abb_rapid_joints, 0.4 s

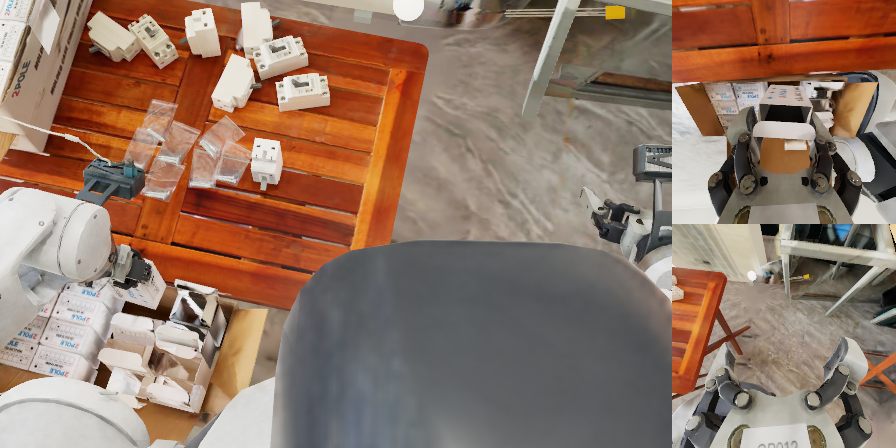R joints -100 -78 94 -127 -77 -4 64, 456 -241 202, 81 12 -57, 14 -99 0, 126. L joints 122 -28 -94 -123 27 22 -71, 251 369 114, 12 -4 -99, -3 -100 3, 67. Camera 31 43 1138, 31 7 -95, 21 -98 0
T_ROB_R: MoveAbsJ [-99.8,-78.3,93.7,-126.7,-77.3,-3.7,64.1], vmax, fine, tool0;
T_ROB_R: g_MoveTo 126.2;
T_ROB_L: MoveAbsJ [122.1,-27.9,-93.7,-123.4,27.0,22.0,-70.7], vmax, fine, tool0;
T_ROB_L: g_MoveTo 66.6;

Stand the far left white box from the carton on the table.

T_ROB_L: MoveAbsJ [109.6,-29.2,-84.1,-120.5,30.6,24.7,-71.7], vmax, fine, tool0;
T_ROB_L: g_MoveTo 25.4;
